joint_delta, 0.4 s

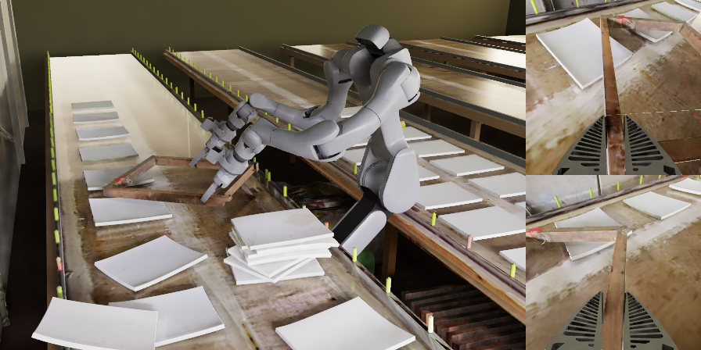R joints -79 -27 38 -105 49 -66 -21, 490 -637 70, 61 -34 -72, -55 -83 -7, 36. L joints 12 16 78 -86 -91 42 32, 541 -208 79, 38 -51 -77, -68 -72 14, 30. Camera 998 1694 875, -32 -88 -34, -94 34 0

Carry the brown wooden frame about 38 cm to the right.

R535324460756460612676464 L542347540626596381484471
